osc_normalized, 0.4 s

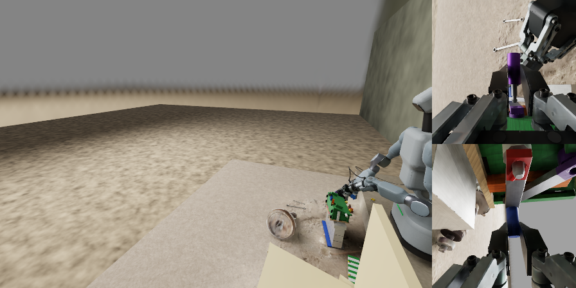R 489 -111 242, 64 77 -2, 3 0 100, 12. L 434 -128 305, 68 -41 -61, -70 -11 -71, 12. Camera 602 1836 1219, 44 -86 -28, -89 -45 0

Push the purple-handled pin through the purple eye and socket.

[0.000, 0.000, 0.000, 0.000, 0.000, 0.000, 1.00, 0.051, 0.014, -0.052, 0.000, 0.000, 0.000, 1.00]
